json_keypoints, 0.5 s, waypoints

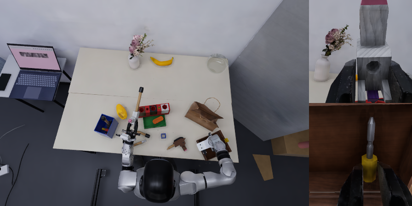R 232 -325 29, 7 -13 -99, 90 43 1, 14. L 295 151 219, 90 -15 42, -25 -95 20, 26. Camera 66 27 1124, 35 2 -93, 8 -100 1
{"right": {"points": [223.8, -309.7, 147.9, 216.4, -332.5, 29.1, 247.3, -317.8, 29.3]}, "left": {"points": [187.3, 168.8, 168.3, 289.1, 129.2, 223.1, 300.5, 172.8, 214.1]}}

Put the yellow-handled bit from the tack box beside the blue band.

{"right": {"points": [157.5, -254.9, 234.1, 182.1, -256.7, 116.3, 193.4, -240.7, 120.1]}, "left": {"points": [187.5, 168.9, 168.1, 292.5, 141.5, 220.3, 297.5, 160.5, 216.4]}}
